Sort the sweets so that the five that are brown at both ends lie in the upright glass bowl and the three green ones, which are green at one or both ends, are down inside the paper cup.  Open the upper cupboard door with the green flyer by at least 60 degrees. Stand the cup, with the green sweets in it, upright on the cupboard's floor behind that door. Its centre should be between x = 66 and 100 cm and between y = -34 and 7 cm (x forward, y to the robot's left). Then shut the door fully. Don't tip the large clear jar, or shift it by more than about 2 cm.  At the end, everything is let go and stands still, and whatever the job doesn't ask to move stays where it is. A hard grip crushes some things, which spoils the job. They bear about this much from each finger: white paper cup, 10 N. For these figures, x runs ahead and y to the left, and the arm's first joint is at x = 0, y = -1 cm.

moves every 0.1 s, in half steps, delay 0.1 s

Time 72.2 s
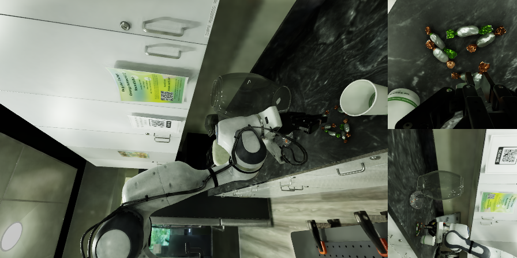C508 R388626333519597515441500581018e356480249

R496504504
R498506504
R500506504
R502506504
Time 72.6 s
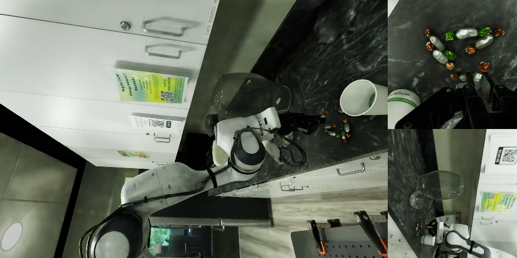C508 R387625333519597515441499581018e356480248

R504506504
R504506504
R504506504
R504504504
R504502506
R504500506
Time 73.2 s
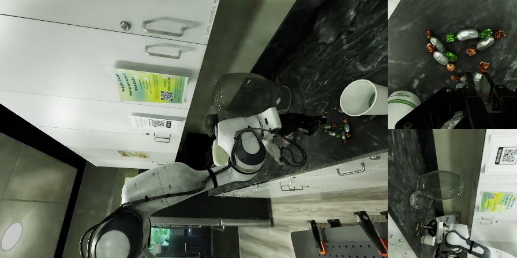C508 R387626333519597514441500581018e356480249

R503500508
R501500508
R502500506
hold
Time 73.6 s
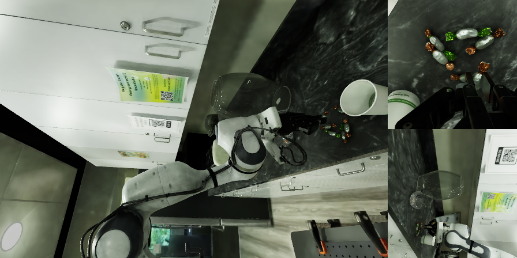C508 R387626333519597514441500581018e356480249

hold
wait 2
R478494505498494502490
R455488509494488504490
R429482513492480505490
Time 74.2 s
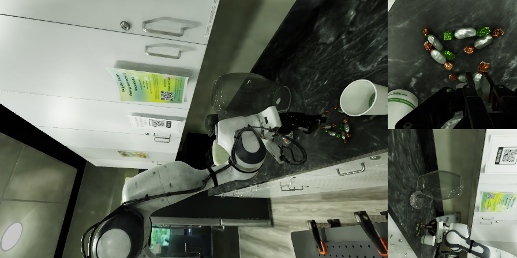C508 R385626334518597514439500579018e356480249

R417476515490476507490
R415470511488474507490
R417464509487474509490
R419462509487472509490
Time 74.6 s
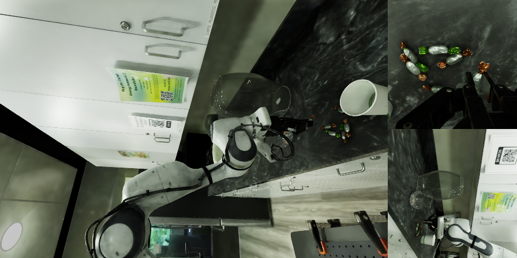C508 R371624338513599511429501571018e354480249

R419462509487472509490
R446468503490480505490
R444470502490480505490
R440472504490478505490
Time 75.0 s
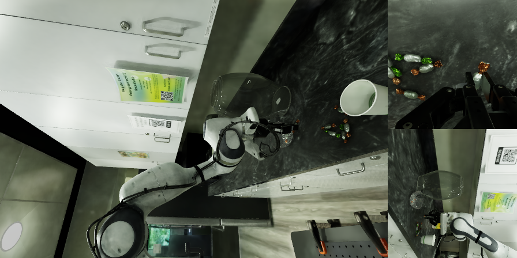C508 R359621340508599508421501561018e352480248

R425470507490476507490
R444474504492482505490
R441478506492484505490
R437482508492486503490
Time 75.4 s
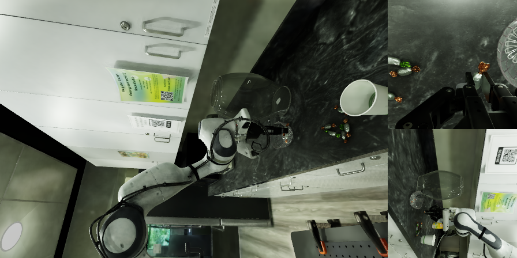C508 R348618342503600505415500552017e350480248

R423486511492486503490
R439490510492490503490
R437510512492490503490
R437528514494492502490
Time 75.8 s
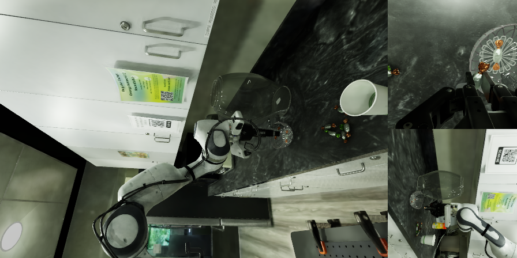C508 R336616344501600503412499547017e348480249

R445534513494492502490
R457552511494496500490
R471566510
R483566509
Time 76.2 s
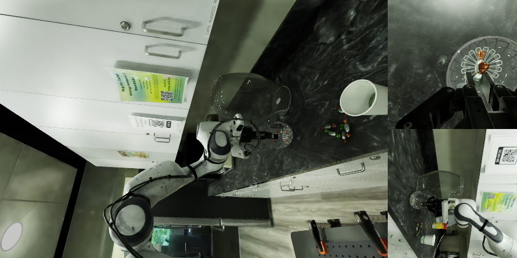C508 R329622345500600500409500542017e346484254

R489562511
R495542512
R499520510
R501506510502506498514
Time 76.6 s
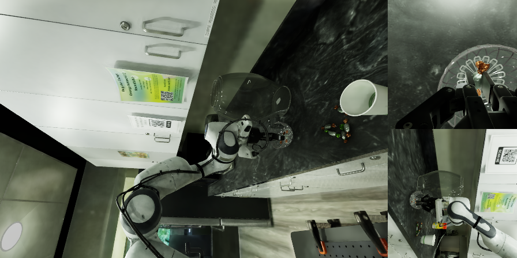C508 R327631345499600498409500542017e345487259

R501498508504506498508
R502496506504506498508
R502498504
hold
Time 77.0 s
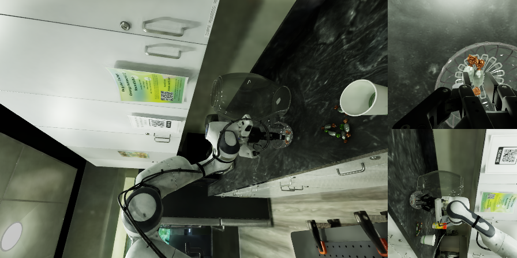C508 R327630346499600500410499543025e345488260

R504498500
R506500498
R506500498
R506500498
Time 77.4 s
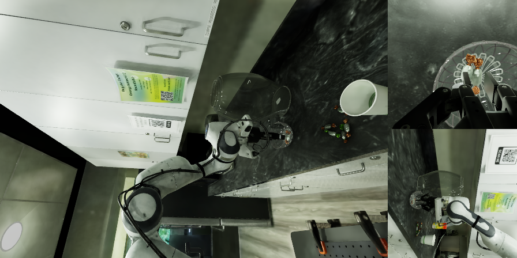C508 R327630346500600500410499545025e345488260

R504500496
R506476496
R508452495
R525430492498486500500
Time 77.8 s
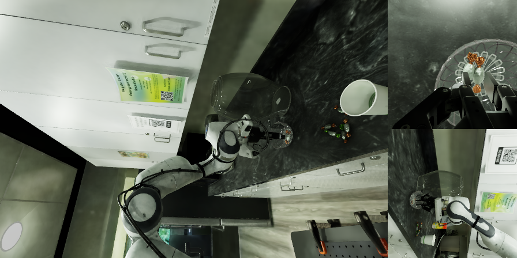C508 R327629347500600501410500545025e345487258

R539416484498476500500
R558432478496460500500
R570454472496450500500
R572478469494444500500
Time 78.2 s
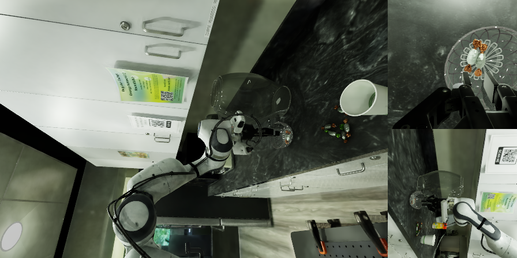C508 R334620348501600502405500532025e347484254

R570490466494440502500
R572494467494438502500
R578494469496438502500
R584492471498444502506
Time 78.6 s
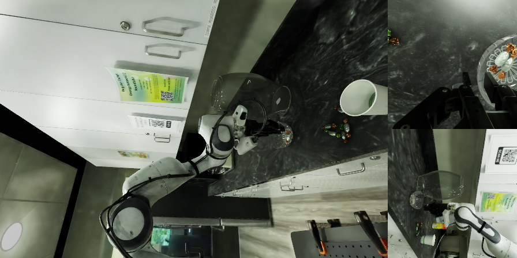C508 R345620345501600500400501505025e352482252

R590492472498448502506
R588492474500454504500
R588494476500458504500
R586494475500462504500
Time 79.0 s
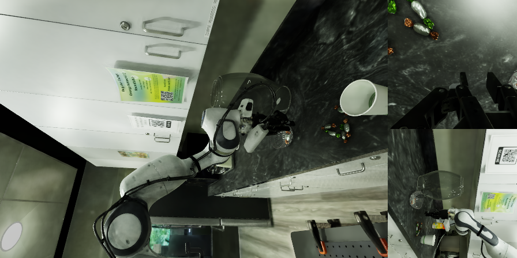C508 R360621343502600499401501483031e357482251

R586496477502464504500
R561494482502470504500
R563494482502472504500
R567494482502470504500
